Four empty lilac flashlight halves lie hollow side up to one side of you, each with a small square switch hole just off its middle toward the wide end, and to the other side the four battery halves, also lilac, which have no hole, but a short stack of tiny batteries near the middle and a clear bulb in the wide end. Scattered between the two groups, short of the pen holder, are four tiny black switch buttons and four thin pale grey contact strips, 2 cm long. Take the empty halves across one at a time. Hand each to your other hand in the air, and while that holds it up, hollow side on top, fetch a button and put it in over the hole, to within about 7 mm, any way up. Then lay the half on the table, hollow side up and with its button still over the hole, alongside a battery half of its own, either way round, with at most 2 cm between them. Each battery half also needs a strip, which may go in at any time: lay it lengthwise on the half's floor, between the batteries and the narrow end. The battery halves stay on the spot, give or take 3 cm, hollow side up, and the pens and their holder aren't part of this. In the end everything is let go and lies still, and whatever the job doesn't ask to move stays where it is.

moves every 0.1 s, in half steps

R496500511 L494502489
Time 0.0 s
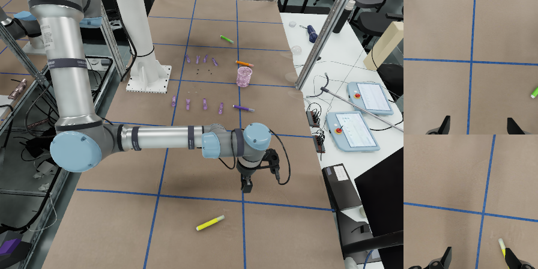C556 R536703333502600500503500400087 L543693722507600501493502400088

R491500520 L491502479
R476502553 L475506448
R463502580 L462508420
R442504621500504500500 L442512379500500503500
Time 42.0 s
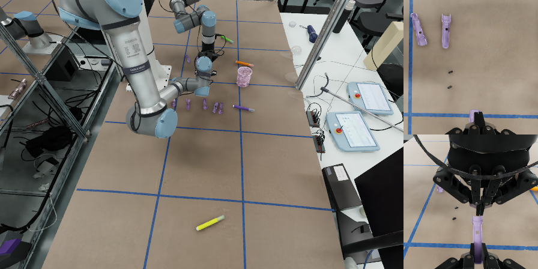C556 R504732524506576564600499492016 L505728538499600500599501490004

L488514435500494500497
L494520461
L497518477
L498514488
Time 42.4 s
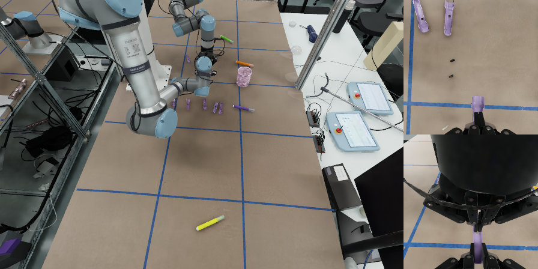C556 R504732524506576564600499492016 L504730532499600500600501492004

L499508493
L502502496
L500500497
hold
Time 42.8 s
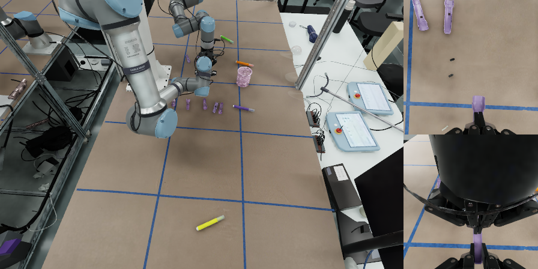C556 R504732524506576564600499492016 L504731532499600500600501492004

hold
hold
L502498499500500500514
L502498499500500500514
L500498500500500500514
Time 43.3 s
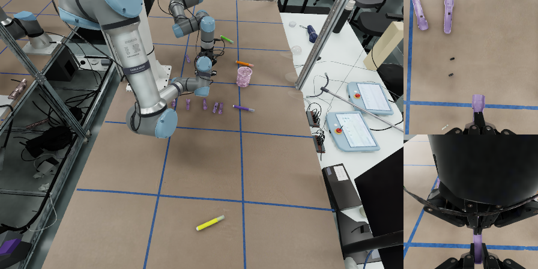C556 R504732524506576564600499492016 L504731531499600500600501492010

L501498502500500500514
L501494502
L500492503
R497500484 L495488519
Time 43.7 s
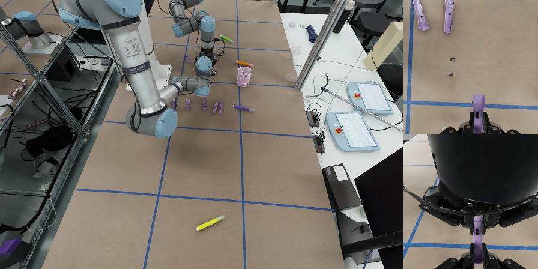C556 R504732524506576564600499492016 L504731531499600500600501492018

R493500469 L491484539
R486500433 L479488582
R479498403 L469492619
R472500372501498502490 L462500646500502500500
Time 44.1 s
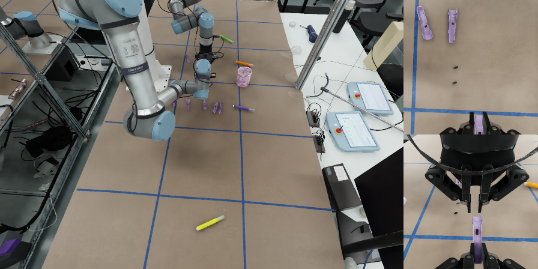C556 R502732517506576564600499492016 L502729539499600500600501492018

R466502349 L456506661
R463514336 L459510642
R461522327503496500490 L465512617
R460538326 L475510580
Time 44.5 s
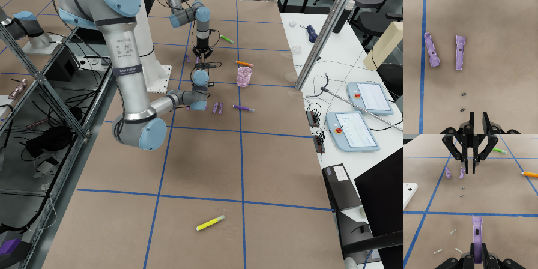C556 R498734499505576565600500493016 L497730556499600500600501491018

R460548326 L484508550
R465552342 L492504528
R468552358 L496502514
R476540393 L497502505
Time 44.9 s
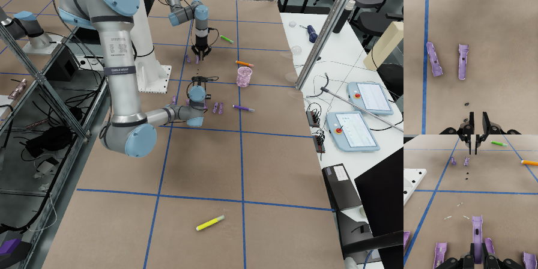C556 R494739480504575566600500494016 L496731561499600500600501491018

R483530423
R489518452
R494510474 L502500496
R497506484 L502500496
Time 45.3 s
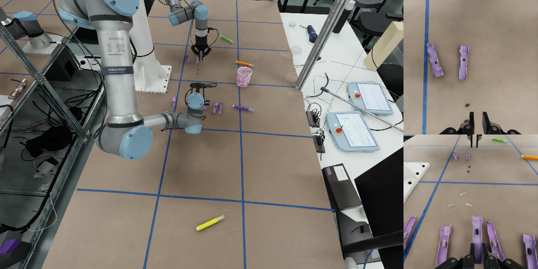C556 R492742473504575566600500494016 L495731562499600500600501491018

R498504491 L502500496
R501502494 L502500496
R499502496
hold
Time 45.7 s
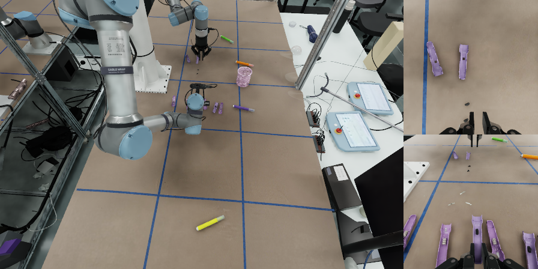C556 R492742472504575566600500494016 L496731561499600500600501491018

hold
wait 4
R500504500500498500490
R502508499
R502518499
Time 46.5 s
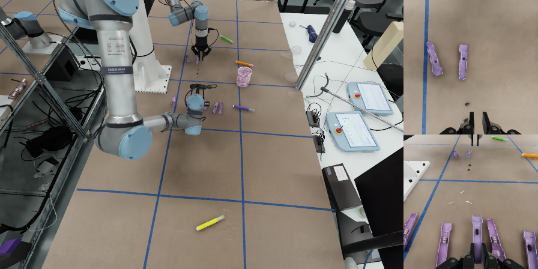C556 R492743471504576565600500494016 L496731561499600500600501491018

R502524499
R502526499
R500528500
R500522503
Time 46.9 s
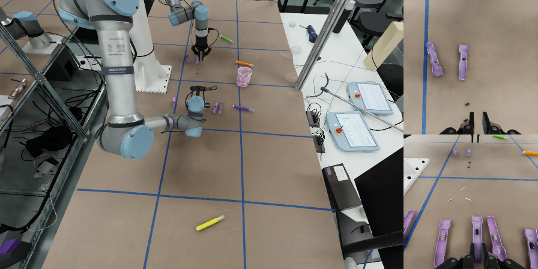C556 R492746471503576565600500495016 L496731561499600500600501491018

R500518503
R500512503500498500514
R498506504500500500505
R499504506500500500505
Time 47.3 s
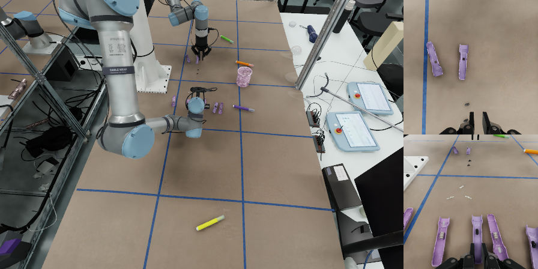C556 R492748471503576565600500495018 L496731561499600500600501491018

R499502506500500500505
R499492506
R500484503
R500468503
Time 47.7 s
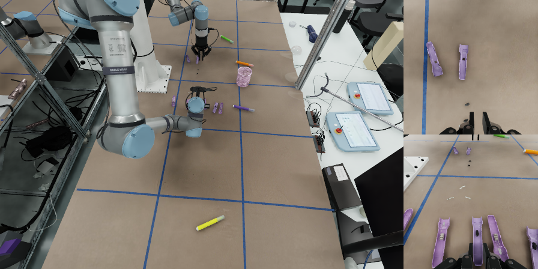C556 R492747472503576565600500495020 L496731561499600500600501491018

R498452501
R500450503497496500500
R499452506496492501500
R498466523484476500494 L496500517500502500510
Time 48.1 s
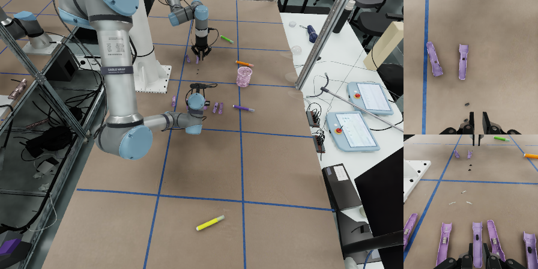C556 R492742472502576565600500497020 L496731561499600500600501491018

R496478539475460498494 L490500532500502500510
R494488565459436495494 L479506572500502500510
R492492584447416489490 L469512606500502500510
R491496599438400481500 L462528627
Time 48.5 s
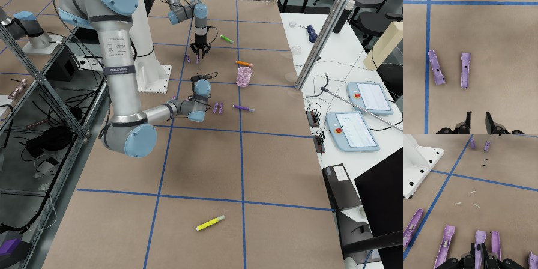C556 R492741479491586551598498520014 L494731568499600500600501490028

R490496607436390475500 L459544635
R486500612435384468500 L467552610500502500500
R486502615436382460500 L474558584
R487502604444390458500 L484546552
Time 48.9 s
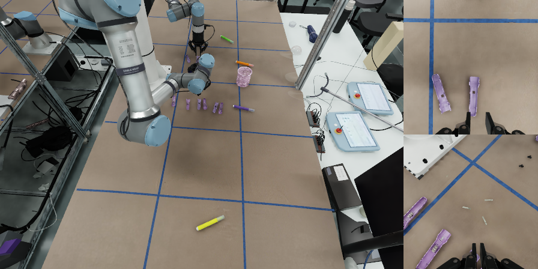C556 R491742493487597521579497561010 L490737582499600500599500490028

R490502591453402459500 L489534530
R491500567468428467500 L493522516
R494500546478448477500 L495512509
R496498529489470486500 L497508505
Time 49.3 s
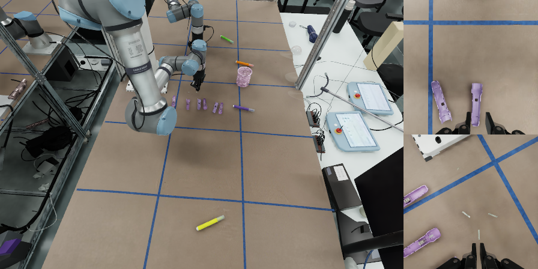C556 R490743502498600502554499584010 L489740584500600500599500489028

R498498517494482492500 L498506504
R499498508497492497500 L498504501
R499498506
hold
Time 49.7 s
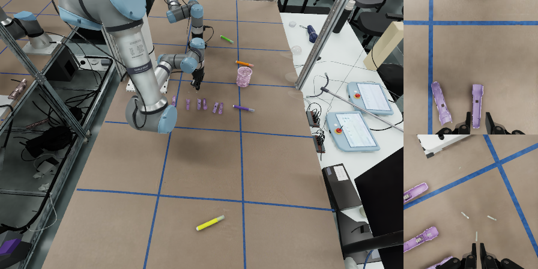C556 R490743503500600500549500587010 L489740585499600500599501489028

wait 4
R496506501 L501506504
R493514501500502500500 L502512509
R490526503 L502528512
R490540503500504500500 L503542513500502500500
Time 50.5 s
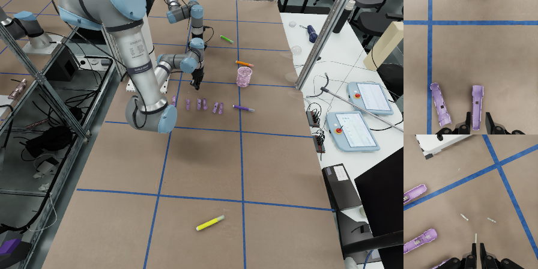C556 R489743504500600501549500587010 L489741585499600500599501489028

R493544501 L502548512
R494544499 L501550507
R496536498 L499542506
R497528497 L500532503
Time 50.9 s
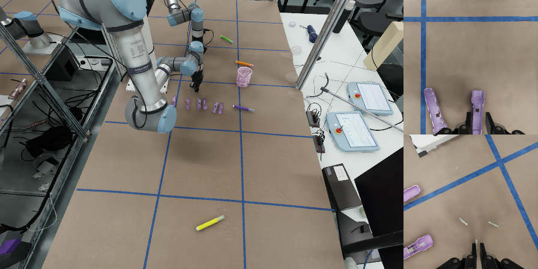C556 R488748504500600501550500586010 L489747586499600500599501489028

R499520496 L500522503
R500514497 L500516500
R500510497 L500510500500500500473
R499506498 L500506500500500500473
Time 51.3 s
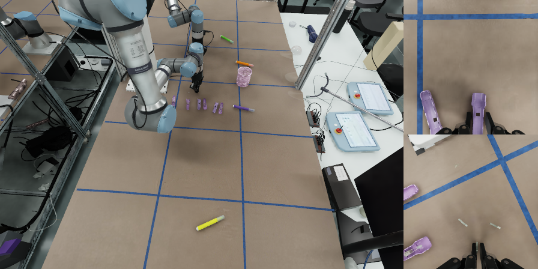C556 R488750504500600501551500586010 L489750587499600500599501489028

R499504498500502500490 L501502502500500500473
R499504498500502500490 L500500503
R497502500500502500490 L501492502500500500485
L501484502500500500485
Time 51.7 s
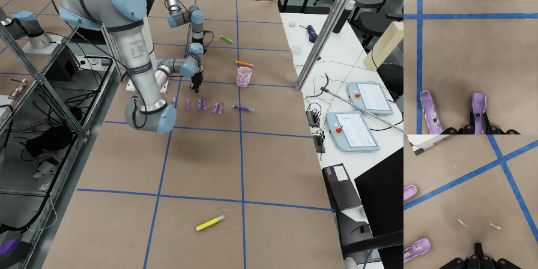C556 R488750504500600501551500586001 L489750587499600500599501489016

R499494498 L500458500500500500485
R499486498 L500434500
R499466498 L499416483
R499448498 L498404463
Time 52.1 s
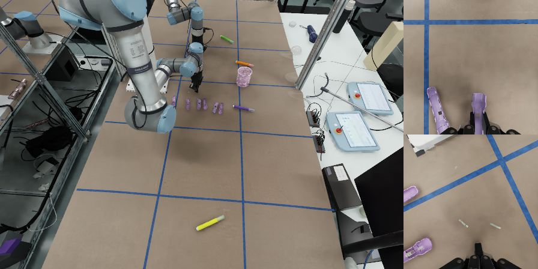C556 R488749504500600500551500586001 L489743586499600500599501489016

R509442485500516500499 L493418420
R517442470500532500499 L492432380
R536456437500570500499 L488454341499498498490
R550470407500602500499 L484472314
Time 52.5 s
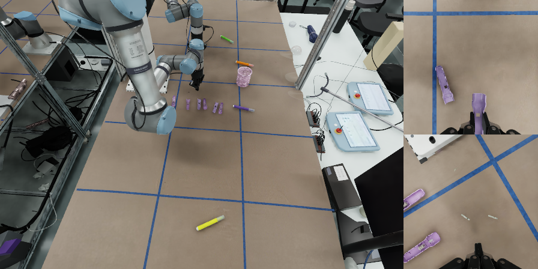C556 R490743500500600500562500578001 L488735573499600500599501489016

R562482384500630500499 L480486296500496500490
R571490369500646500499 L479492286
R562492381500634500499 L480496294
R555494397500616500499 L480496304500496500490
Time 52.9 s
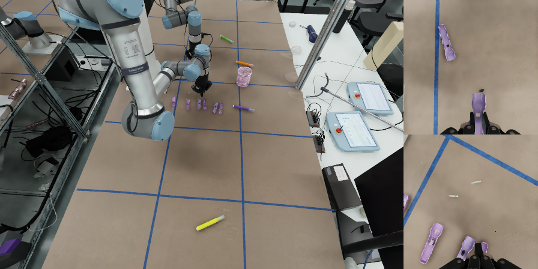C556 R497742486500600500594500533001 L486734549499600500600501490016

R539494428500580500499 L484498342
R526496456500550500499 L488498375
R515496474500528500499 L492498418
R508496488500514500499 L495498450
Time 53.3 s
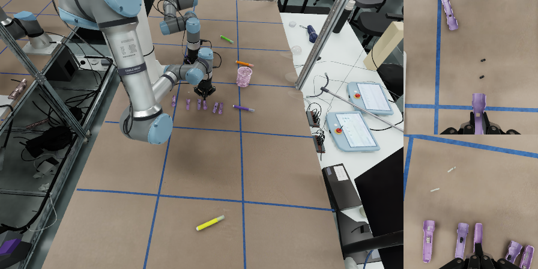C556 R501741479500600500600500507001 L484734532500600500600500491016

R505498493500506500499 L497498474
R503498497 L498500488
L499500496
hold
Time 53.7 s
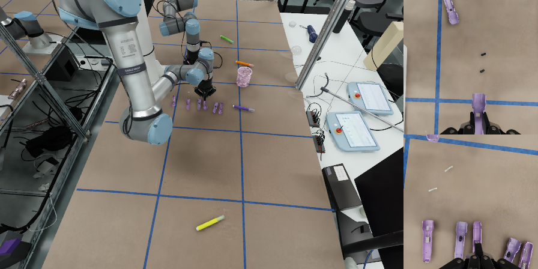C556 R501741479500600500600500505001 L484734530500600500600500492016

hold
L501500504
L501500504
L501500504
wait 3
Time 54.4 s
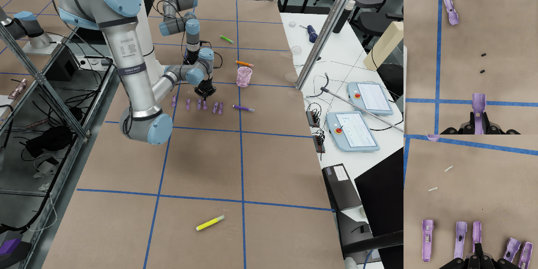C556 R501741479500600500600500505001 L484734530500600500600500491016

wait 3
R499506508
R498514517
R499524524
R499536527
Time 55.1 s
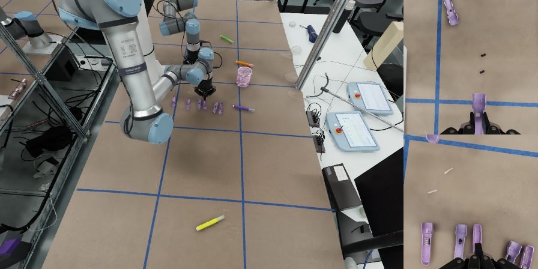C556 R501742480500600500600500505001 L484734530500600500600500491016

R499538521
R500538516
R499530508
R500520503
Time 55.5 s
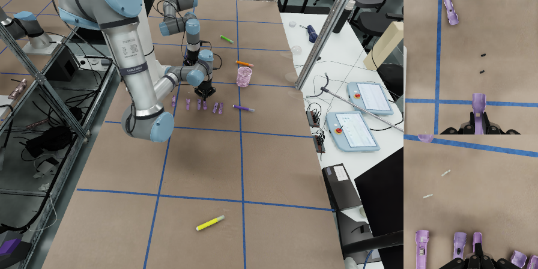C556 R501747483500600500600500505001 L484734530500600500600500491016

R500512503500502500516
R501508502500502500516
R500504503500502500516
R500504503500500500516
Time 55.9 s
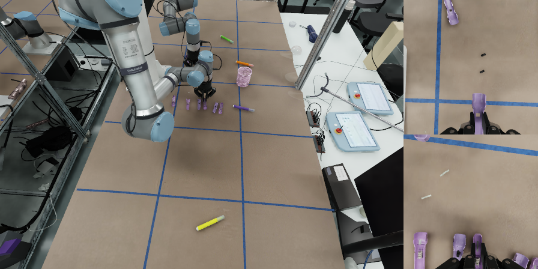C556 R501748483500600500600500505015 L484734530500600500600500491016

R500498503506500501500
R500492500510500500500
R496476508528500500500
R493462511543502501500
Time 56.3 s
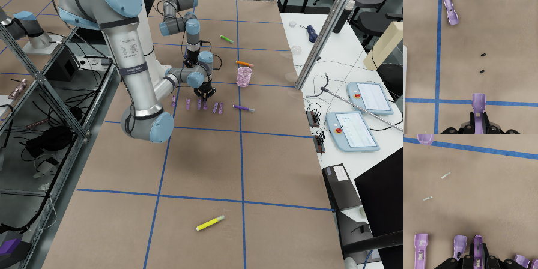C556 R501747484500600505600500505017 L484734530500600500600500491016

R479442541564504502515
R465428565578508503515
R442420602587512501515
R423414633589514501515
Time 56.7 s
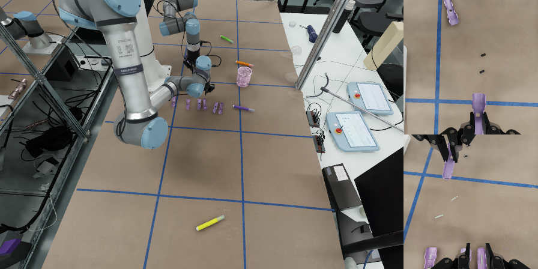C556 R498739492500594534600499501031 L484734530500600500600500491016

R412424645578516500500
R407434652567516499500
R421454627547516500500
R435470603531514500500
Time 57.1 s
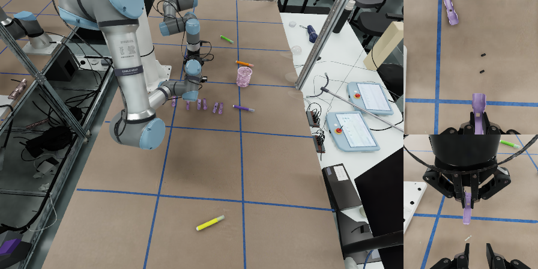C556 R487731509504580560600499495032 L484734530500600500600500491016

R456482570518510500500
R473490543510506500500
R485494523
R493496511
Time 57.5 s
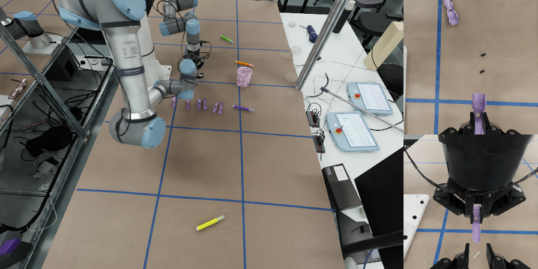C556 R483730516506577564600500491032 L484734530500600500600500491016

R497496505
hold
hold
hold
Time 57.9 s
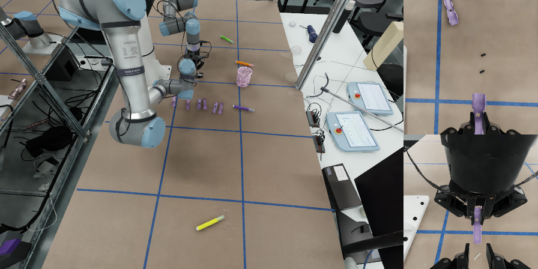C556 R483730516506576564600500491032 L484734530500600500600500491016

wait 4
R501502502
R502504506
R503506516
R503510526
R504512533
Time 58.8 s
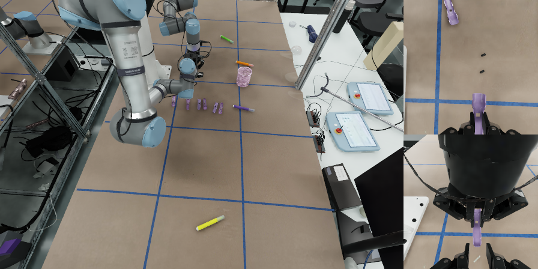C556 R483730518506576564600500491032 L484734530500600500600500491016

R503514541
R503514539
R504514536
R500510526
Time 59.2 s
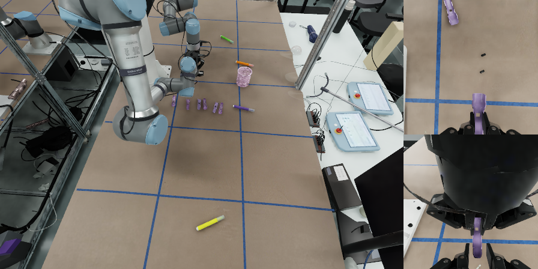C556 R484731522506576564600500491032 L484734530500600500600500491016

R501508517
R500506510500502500468
R499504506500502500468
R501504504500502500468
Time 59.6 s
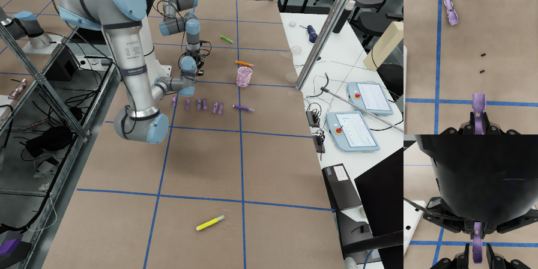C556 R484732524506576564600499491025 L484734530500600500600500491016

R500502503
R500502503500500500481
R500502503500500500485
R501500502500500500485 L499498498500500500514
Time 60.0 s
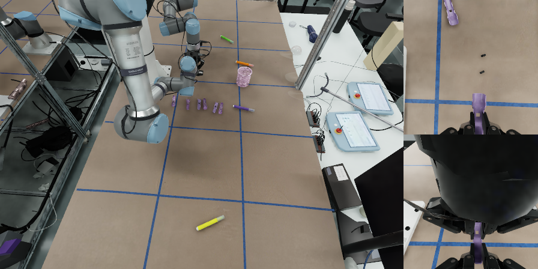C556 R484732524506576564600500491016 L484734530500600500600500492016

R500500500500500500485 L499496498500500500512
L500496497500500500512
L500494497500500500512
L500488497500500500505
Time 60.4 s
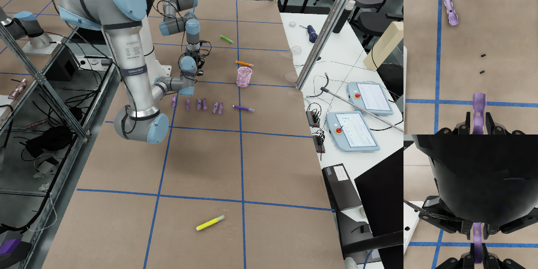C556 R484732524506576564600499491016 L484734530500600500600500492028

L500480497
L500468500500502500500
L501458502500504500500
L505458522500526500500
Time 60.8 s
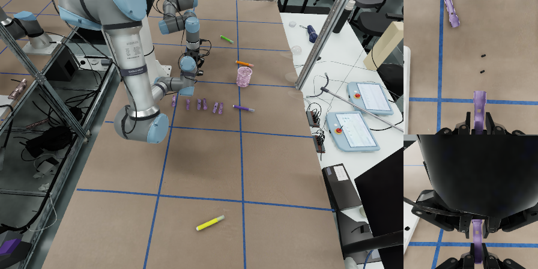C556 R484732524506576564600500491016 L484730530500600501600501490028

L509460539500548500500
L515476571500586500500
L517492603500620500500
L521518623500646500489
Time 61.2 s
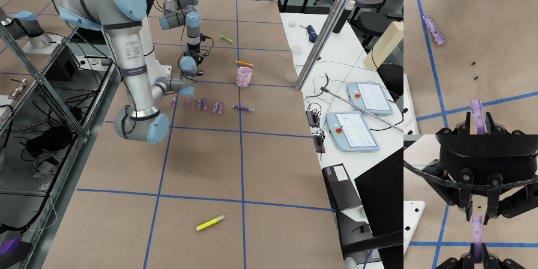C556 R484732524506576564600500491016 L485727537500600500592501460028

L522538637500662500489
L521554626500650500489
L521562613500634500490
L515552584500598500500
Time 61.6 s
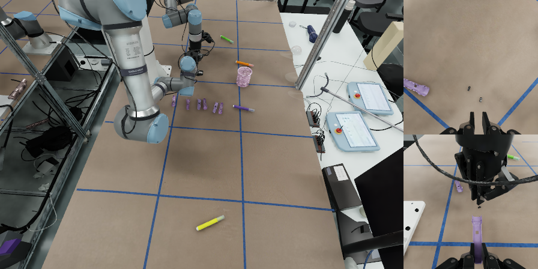C556 R484732524506576564600500491016 L487733552500600500551501414017

L512540558500566500500
L508524535500538500500
L505514519500520500500
L505508512500508500500
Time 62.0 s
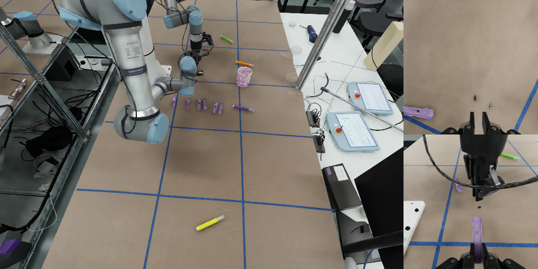C556 R484732524506576564600500491016 L488736557500600500531500405017

L504506507
L504504505
L503502503
hold
